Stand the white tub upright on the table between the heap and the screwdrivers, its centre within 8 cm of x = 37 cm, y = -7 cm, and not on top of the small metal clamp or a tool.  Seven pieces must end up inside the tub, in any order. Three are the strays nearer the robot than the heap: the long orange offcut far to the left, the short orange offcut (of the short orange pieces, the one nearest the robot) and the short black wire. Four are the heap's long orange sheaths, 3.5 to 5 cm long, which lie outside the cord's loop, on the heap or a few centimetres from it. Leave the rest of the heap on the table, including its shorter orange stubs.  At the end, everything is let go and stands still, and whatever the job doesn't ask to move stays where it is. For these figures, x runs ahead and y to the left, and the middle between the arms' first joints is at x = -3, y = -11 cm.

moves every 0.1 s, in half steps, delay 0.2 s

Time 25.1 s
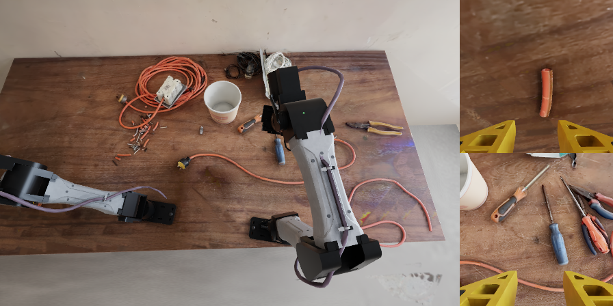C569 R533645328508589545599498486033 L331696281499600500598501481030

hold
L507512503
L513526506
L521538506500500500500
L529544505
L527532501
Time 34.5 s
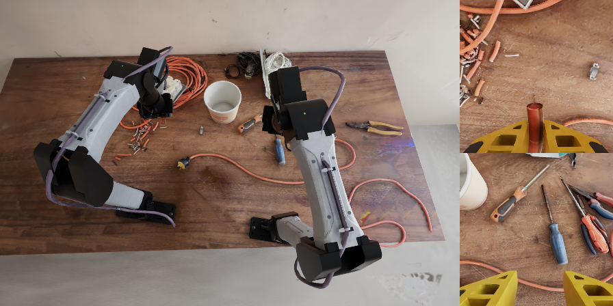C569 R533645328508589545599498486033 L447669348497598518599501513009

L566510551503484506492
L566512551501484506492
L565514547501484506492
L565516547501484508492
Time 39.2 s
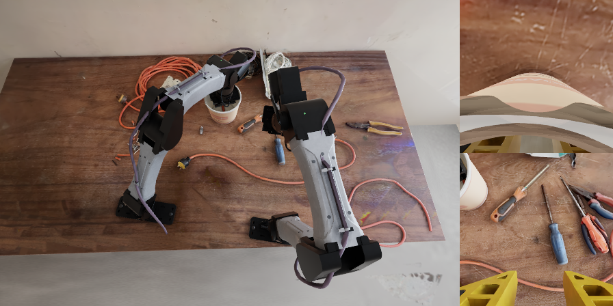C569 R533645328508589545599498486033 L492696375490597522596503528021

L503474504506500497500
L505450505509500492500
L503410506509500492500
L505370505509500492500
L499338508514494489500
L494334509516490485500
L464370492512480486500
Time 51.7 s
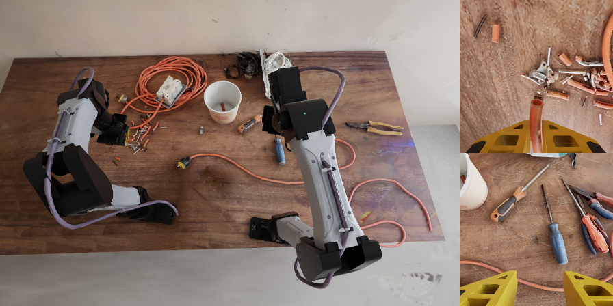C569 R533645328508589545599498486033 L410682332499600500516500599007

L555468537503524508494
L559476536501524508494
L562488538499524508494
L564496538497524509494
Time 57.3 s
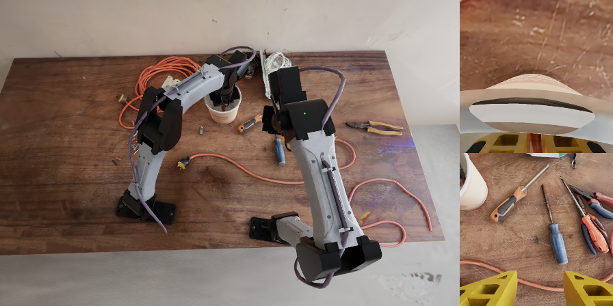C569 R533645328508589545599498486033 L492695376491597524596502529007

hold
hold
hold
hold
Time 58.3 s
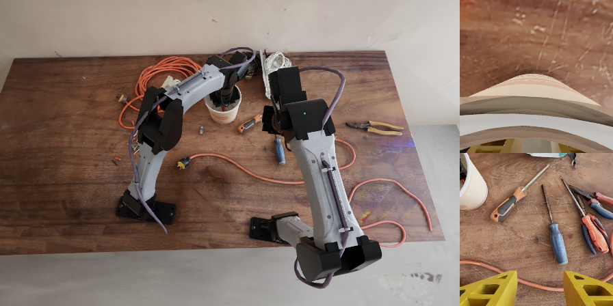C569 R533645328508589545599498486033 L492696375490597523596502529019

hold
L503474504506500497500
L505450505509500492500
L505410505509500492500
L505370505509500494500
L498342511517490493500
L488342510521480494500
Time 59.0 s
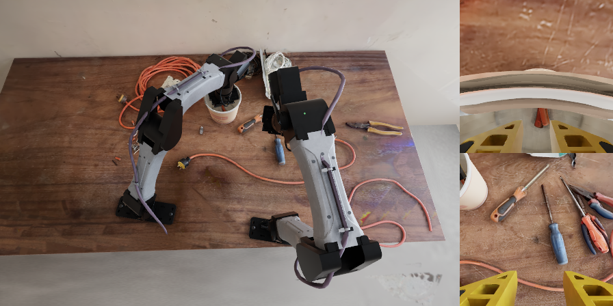C569 R533645328508589545599498486033 L491690374488597520595505529019

L460384495520474498500
L441414490522470498500
L423446479520468500500
L414464475519468503500
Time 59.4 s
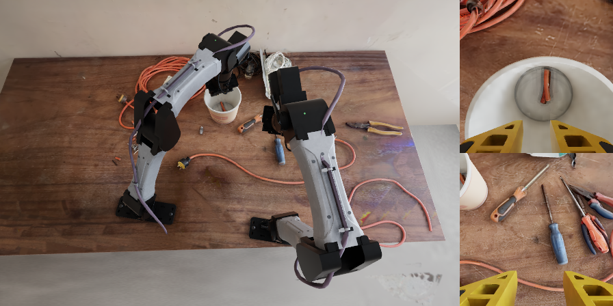C569 R533645328508589545599498486033 L487674373485596525593505536019

L406478476517466503507
L400486477515464505507
L402494477515464505508
L404500476517464505505
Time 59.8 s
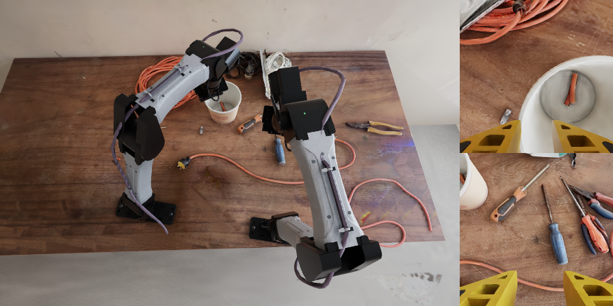C569 R533645328508589545599498486033 L475674368479594527588506548025

L406504476517464503506
L408506474517464505500
L410508473517464505506
L412512473517464505505
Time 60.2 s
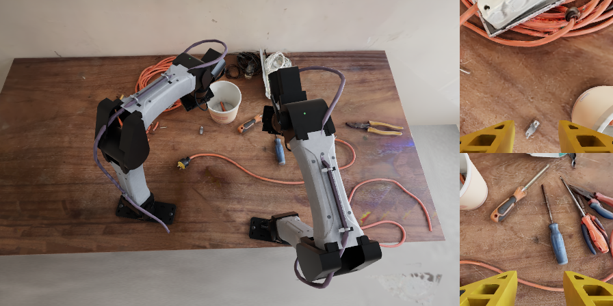C569 R533645328508589545599498486033 L462679363471592527579507560033

L412512473517464505507
L410512471517466505505
L412514471517466505506
L412514471516466507500
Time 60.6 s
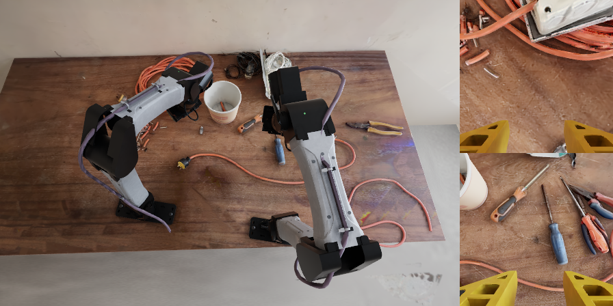C569 R533645328508589545599498486033 L450685358463589526569508572042

L438502481513474504500
L443504486515476503500
L448504491517478503500
L443508486513476504500
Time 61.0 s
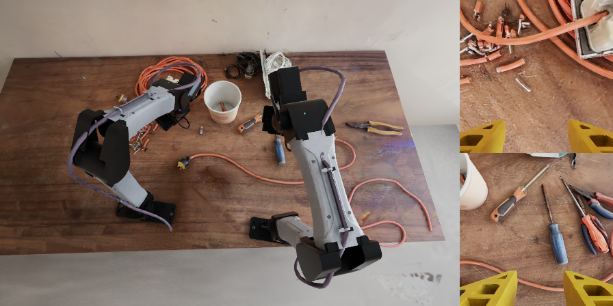C569 R533645328508589545599498486033 L441689354457587525561507579045

L456500492511482502500
L463498496511484502500
L467498500513484502500
L465500498511484502500
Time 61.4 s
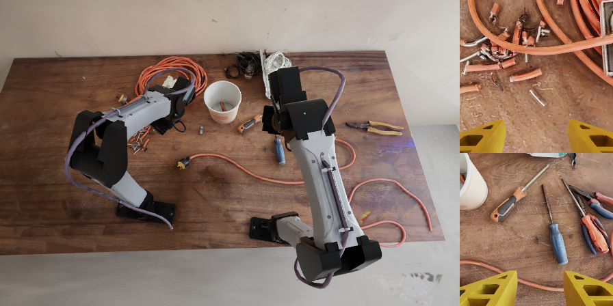C569 R533645328508589545599498486033 L435692353453585523555507583045

L467502498511484502500
L469502497509486503500
L471504499508488501500
L473506499506490501500
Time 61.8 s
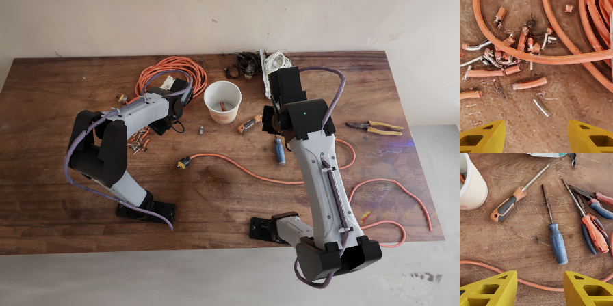C569 R533645328508589545599498486033 L433694353452584524551505586045

L473508499504492501500
L477504498504492501500
L479502498502494502500
L483500495502494502500
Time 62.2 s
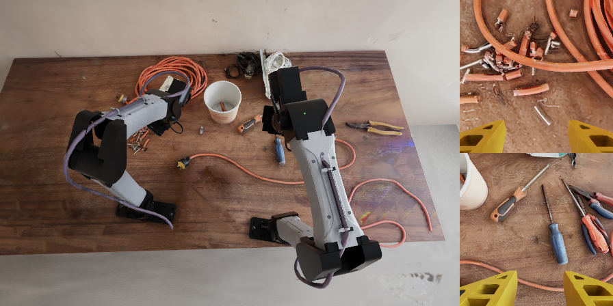C569 R533645328508589545599498486033 L431695353452584524549503587045

L483500495502494502500
L483500495502494502500
L483500497502494502500
L487498498
L492496499
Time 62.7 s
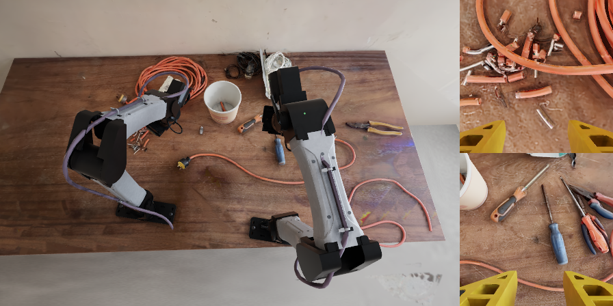C569 R533645328508589545599498486033 L430696353451584523548504588045

L496496501
L498496500
L500494502
L500494502
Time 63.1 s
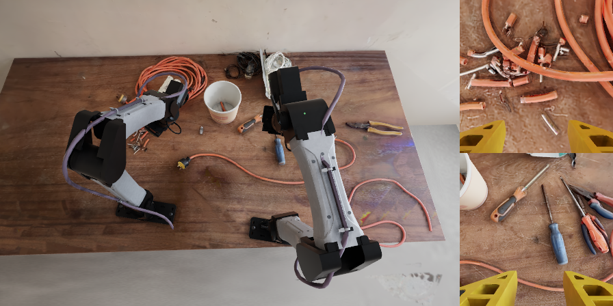C569 R533645328508589545599498486033 L429696353450583523547504588045

L500494502
L500496502
hold
hold
hold
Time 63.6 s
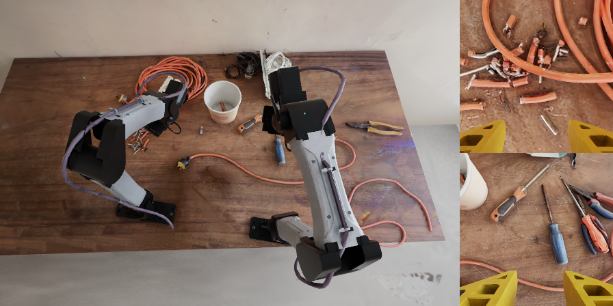C569 R533645328508589545599498486033 L429696353450583523547503588045

L491508508500496500500
L480518514500492500500
L476530516500492500500
L478544514496496501500
L483552505492500501500
L487554494489502504500
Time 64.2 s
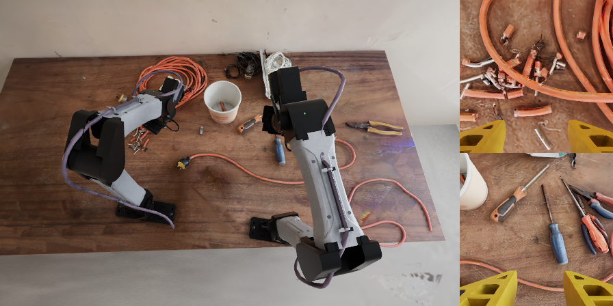C569 R533645328508589545599498486033 L425697357450583526542497591045

L492550491489504504500
L494544491488504502500
L494536491488504502500
L496532491488504502500
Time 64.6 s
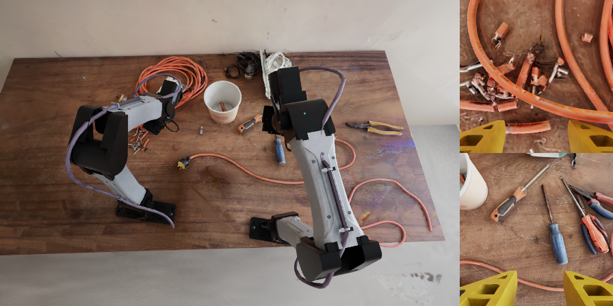C569 R533645328508589545599498486033 L424702357450583525541497591045

L501528492488504502500
L500526490488504502500
L501522492490504502500
L501520492490504502500
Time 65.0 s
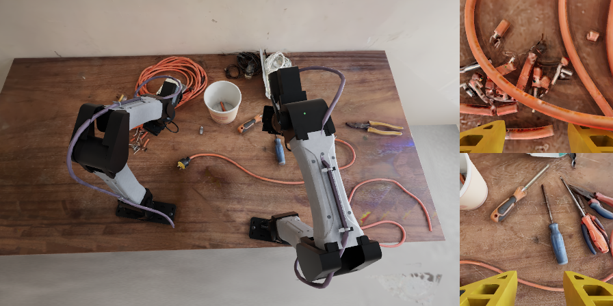C569 R533645328508589545599498486033 L423703357450583524541498591045

L501520492490504502500
L501520492490504502500
L501516494492504501500
L501510496
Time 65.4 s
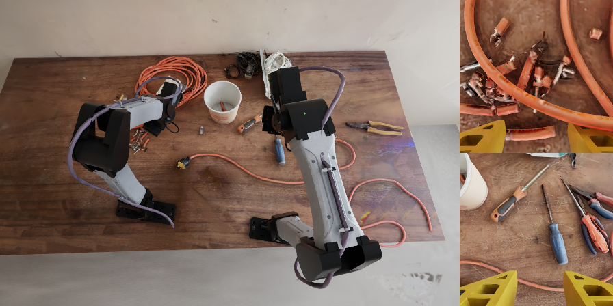C569 R533645328508589545599498486033 L423705357449583523542500591045

L502506498
L502504498
L502504498500500500484
L502502500500500500484
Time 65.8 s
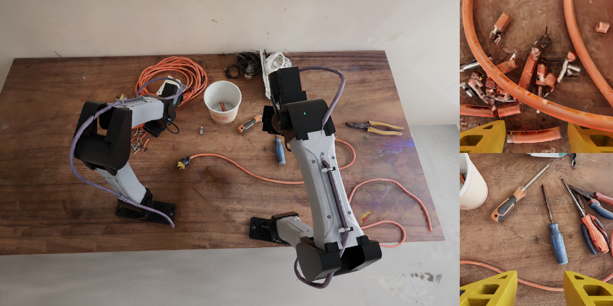C569 R533645328508589545599498486033 L423706356449583522543503590045

L502502500500500498492
L502502500500500498492
L502502500500500498492
L502496502502500498490
L503492504504500497490
L506480499
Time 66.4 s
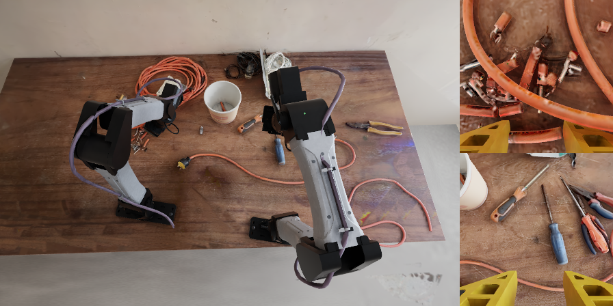C569 R533645328508589545599498486033 L423706356449583522543503590038

L509468496500500500490
L513448496
L519426505506500497490
L522430520515500495490
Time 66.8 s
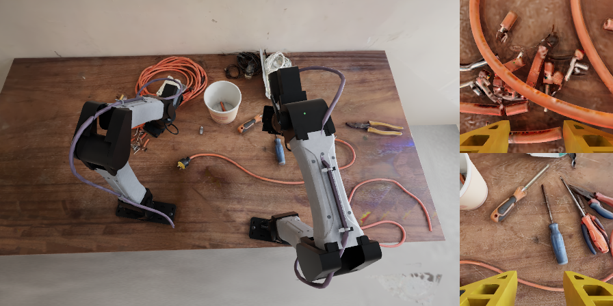C569 R533645328508589545599498486033 L422705353447583516542509590038

L521444529519500495490
L516464524515498495490
L514470520511498496490
L514470520511498496490
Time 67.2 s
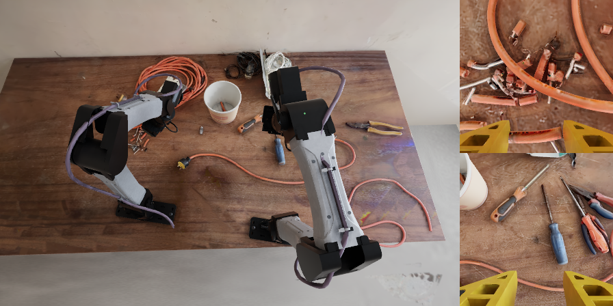C569 R533645328508589545599498486033 L423700353448584518543507590038

L514470520511500496490
L511476514512500498490
L506482509508500499490
L503490504
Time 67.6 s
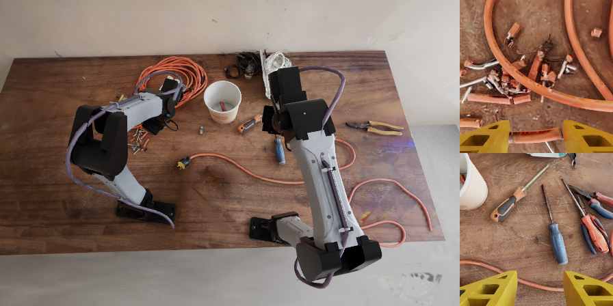C569 R533645328508589545599498486033 L425698355449584520543504590038

L498496502
hold
hold
L515476503498504498490
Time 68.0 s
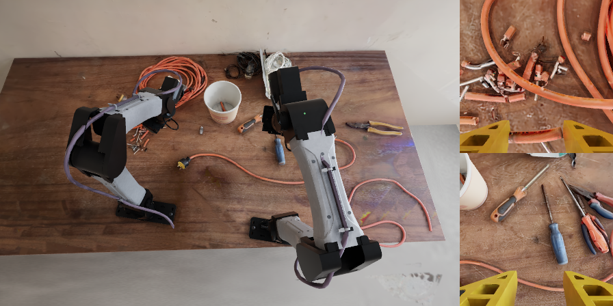C569 R533645328508589545599498486033 L425697356449583522542502591038

L532452509496510499490
L554426521497520492490
L568414529496528489490
L570422526494530487490
L569434522492532487490
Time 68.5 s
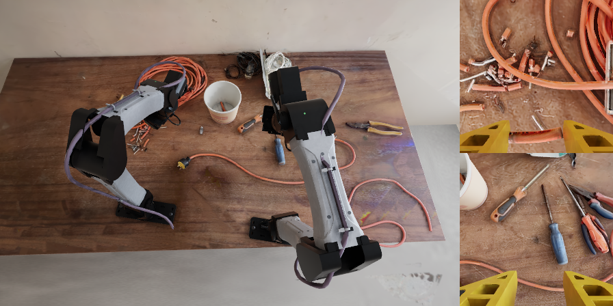C569 R533645328508589545599498486033 L432686357452585522549505587038

L566450519488530490490
L568460518486530490490
L573474522486530492490
L577490523483530493490
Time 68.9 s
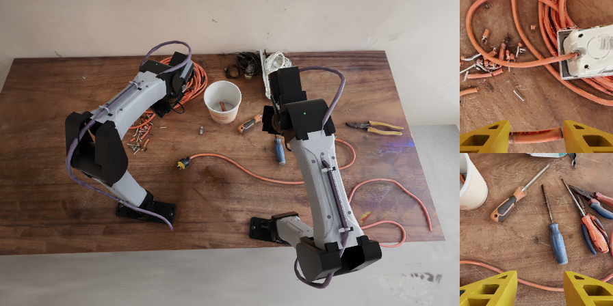C569 R533645328508589545599498486033 L442672360461588527561503579038

L579500523483530495490
L581502524483530493490
L583506522483530493490
L585508523483528493490
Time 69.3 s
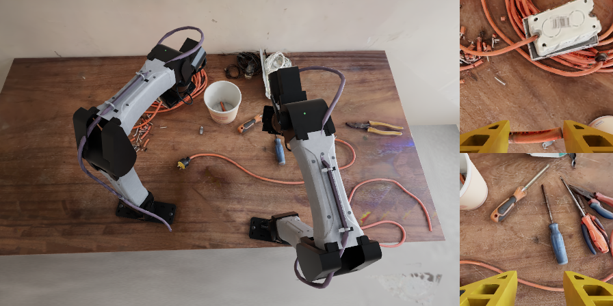C569 R533645328508589545599498486033 L454666364468591528572504570038

L585512523483528495490
L587516523483530495490
L587520523483530495490
L587522523483530493490
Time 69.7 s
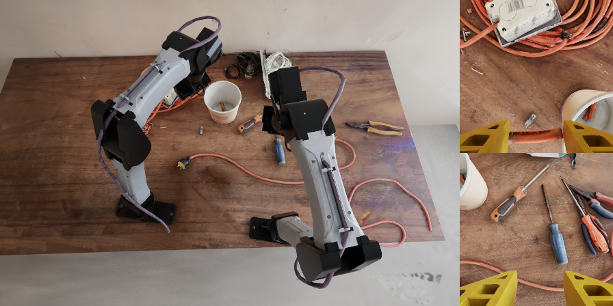C569 R533645328508589545599498486033 L468663367475593527580505559038

L587526523483530493490
L587530523483530493490
L583546522483530495490
L581564520483530495490
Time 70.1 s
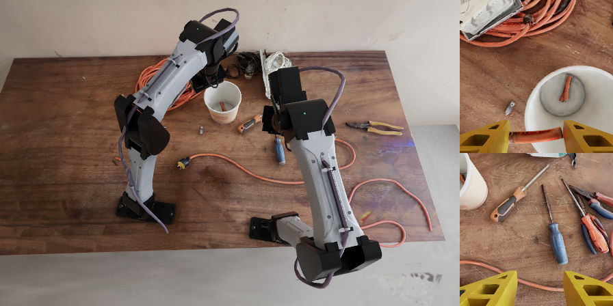C569 R533645328508589545599498486033 L481661371482595525588504548038

L559588512483530495490
L542604507483532495490
L517610495482526499490
L503590485484520499490
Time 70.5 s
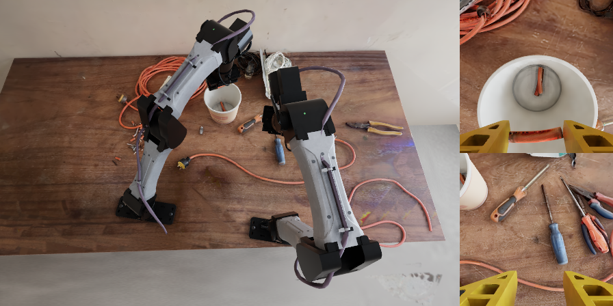C569 R533645328508589545599498486033 L492671375489597524593501536038

L498550488491512497490
L496534491495508497490
L497532494497506496490
L497536492496504499490
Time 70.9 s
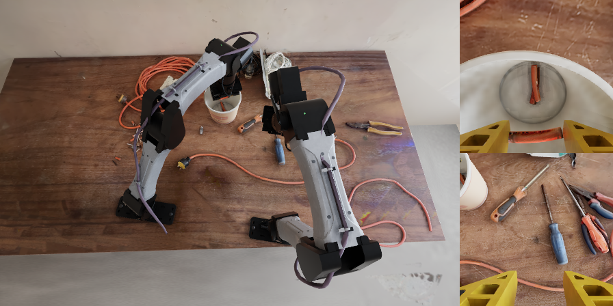C569 R533645328508589545599498486033 L493684374491598519596503529038

L494532491494504501490
L495528493
L495528497
L495528495
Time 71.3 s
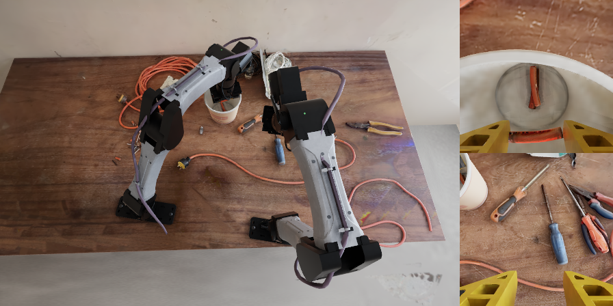C569 R533645328508589545599498486033 L493687374491598519596503529038

L495528495
L493524495
L495522495
L495524495
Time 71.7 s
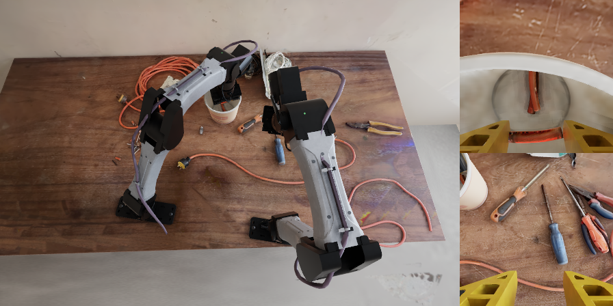C569 R533645328508589545599498486033 L493690374491598519596503529038

L493522495
L493518495
L495514495
L495512495
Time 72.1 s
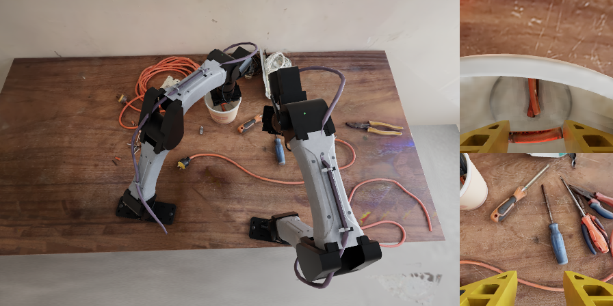C569 R533645328508589545599498486033 L493692374491598519596504529038

L495512495
L495512495
L497508496
hold
hold
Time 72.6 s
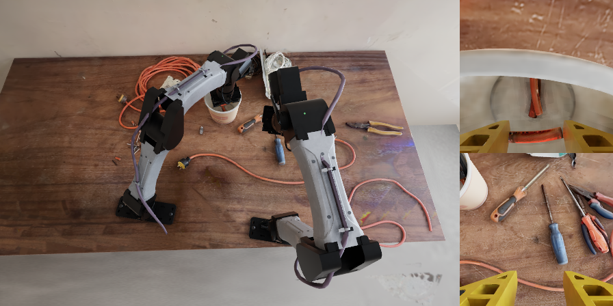C569 R533645328508589545599498486033 L493693373491598518596504528038

hold
hold
L500498500502500498514
L500498500502500498508
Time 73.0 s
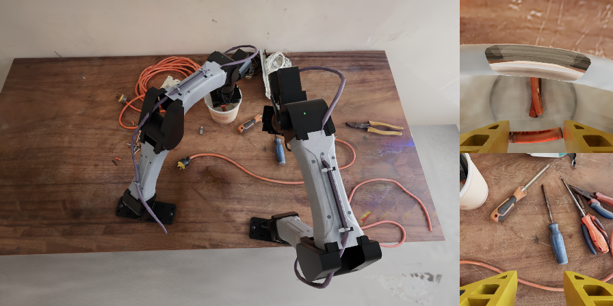C569 R533645328508589545599498486033 L493694373491598517596504527038

hold
hold
hold
hold
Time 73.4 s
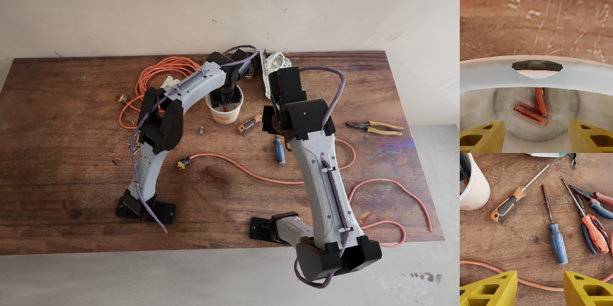C569 R533645328508589545599498486033 L493693373492598518596503527046

hold
L501476504506500497500
L501452506509500494500
L501416504509500494500
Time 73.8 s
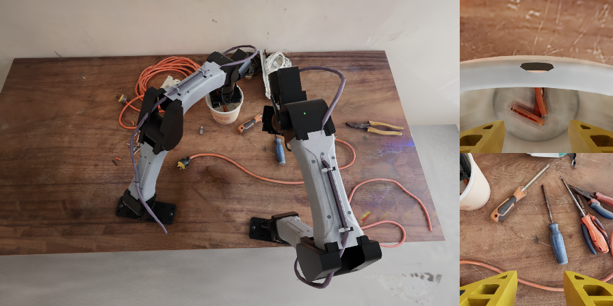C569 R533645328508589545599498486033 L493693373492598518596503527046

L501392504506500497500
L493378505508504497500
L490380510511508494500
L463420496508514497500
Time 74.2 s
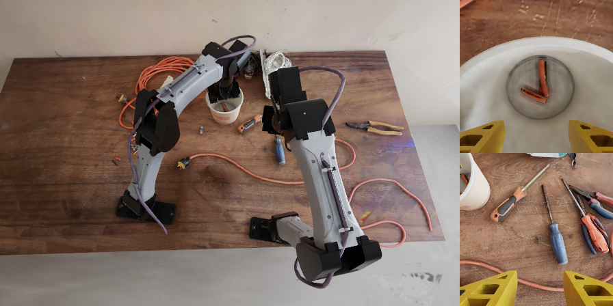C569 R533645328508589545599498486033 L493677372494598521597500526046

L444446492510518498500
L427472480508520499500
L422494471505522503500
L421514469501524504500
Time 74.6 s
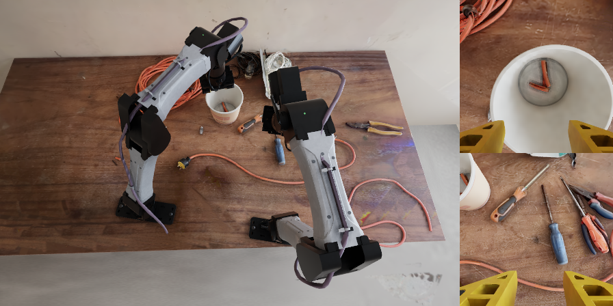C569 R533645328508589545599498486033 L485665370499596527598496519046

L423522469501526504500
L425526469501526504494
L427526466503528504494
L429528468503528504494
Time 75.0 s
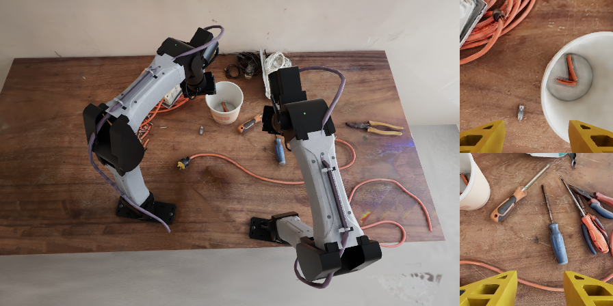C569 R533645328508589545599498486033 L472667365501595530600496509043

L429530468501528504500
L432532469501528504495
L434534469500528502500
L435534467502530502495
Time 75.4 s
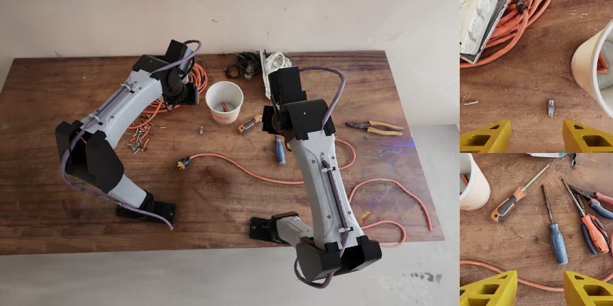C569 R533645328508589545599498486033 L459670359504594534600497497036

L436534469502530502500
L435534467502530502500
L438534468502530500500
L440534468500532500494
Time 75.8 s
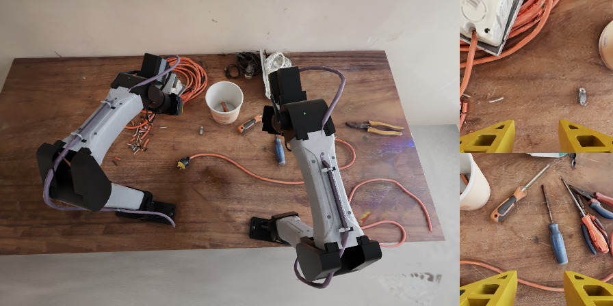C569 R533645328508589545599498486033 L447674354507593537599498486031

L442534470502532500494
L442532470502534500494
L441532468504534499500
L442532470504534497495
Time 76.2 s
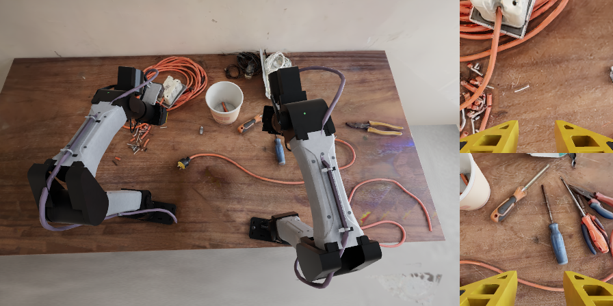C569 R533645328508589545599498486033 L434679348510592537597499476024

L444532469504536497500
L446532471506536497495
L448530473508536497500
L471520483506530497500
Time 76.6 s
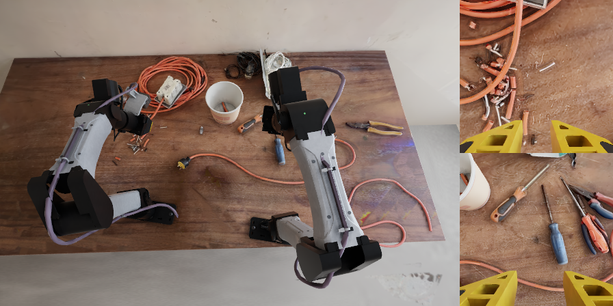C569 R533645328508589545599498486033 L422684342514591538594499466018

L476520488506528497500
L478524488503526495500
L473532484501522494500
L486528490499518494500
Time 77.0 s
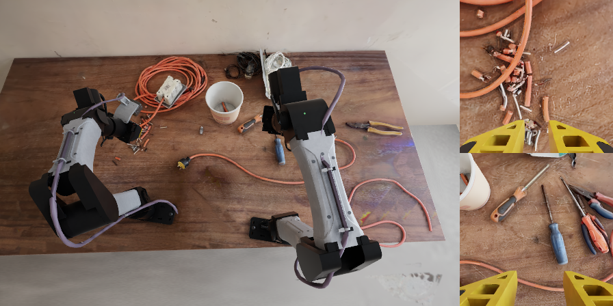C569 R533645328508589545599498486033 L414685339517590540590503456016

L495532495499516492500
L498532498501514492500
L498536498499512492500
L500532498496510491500
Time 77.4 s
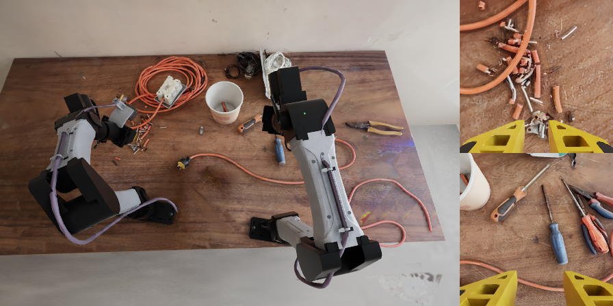C569 R533645328508589545599498486033 L411688338520589540586504449016

L500528500496508491500
L502528502497504492500
L507528503497504492500
L509532503496502491500
